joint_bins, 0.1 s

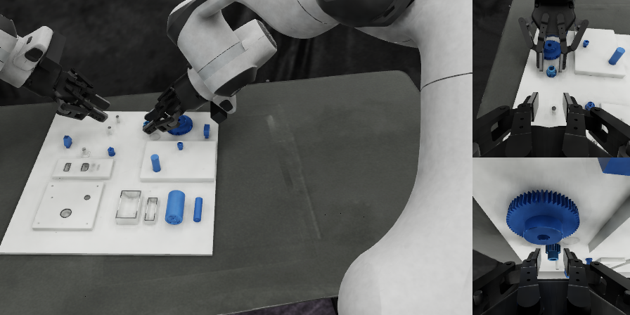R joints -12 52 33 -100 51 151 15, 647 41 30, 10 75 -66, -99 14 1, 32. L joints 7 43 -4 -93 -48 117 84, 656 146 77, -6 -70 -71, -100 8 0, 33. Camera -120 -5 707, 67 -13 -73, -18 -98 1

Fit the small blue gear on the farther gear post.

131 126 125 128 126 128 133 94 128 128 128 128 128 128 128 100
